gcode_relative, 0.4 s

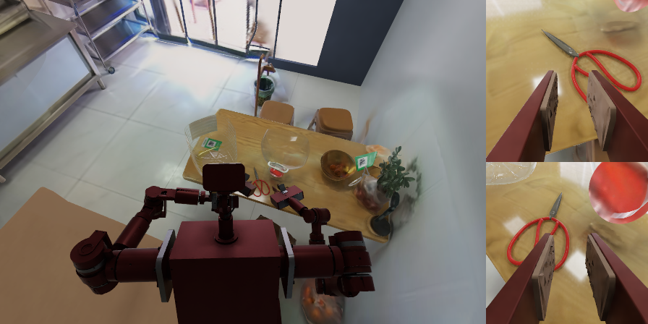R 436 -236 98, 76 34 -55, 41 -91 0, 20. L 478 -90 95, 56 -40 -72, -58 -81 -1, 19. Camera -162 -37 1237, 56 -2 -83, -2 -100 1

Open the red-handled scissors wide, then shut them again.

T1 G91 G1 X0.0 Y0.0 Z1.2 A0.0 B-0.1 C0.6 S19.3
T2 G91 G1 X-0.8 Y-0.8 Z0.9 A-0.1 B0.1 C-0.6 S20.1
